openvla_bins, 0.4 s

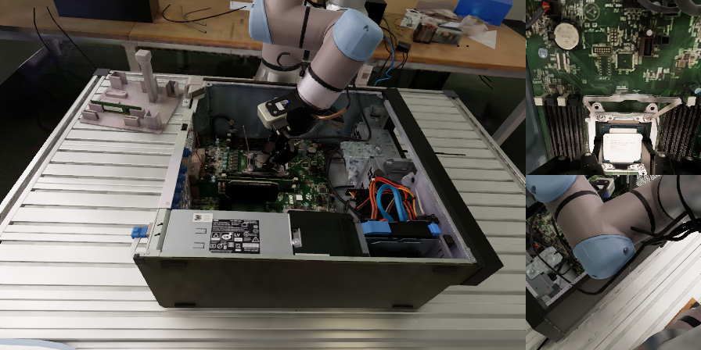R 12 -41 674, -47 60 64, 2 74 -67, 45. Camera 504, 8 -68 -73

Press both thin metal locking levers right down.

173 100 99 126 141 116 45
